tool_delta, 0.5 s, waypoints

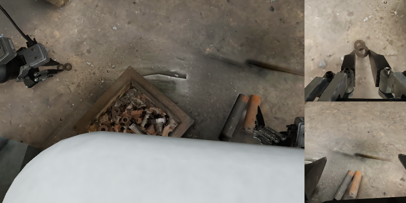R 259 948 200, -3 56 83, 100 -1 4, 101. L -232 1162 340, 53 81 24, 41 0 -91, 19. Camera 1197, 0 98 21, 100 0 0

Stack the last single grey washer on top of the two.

L496499503500499500493
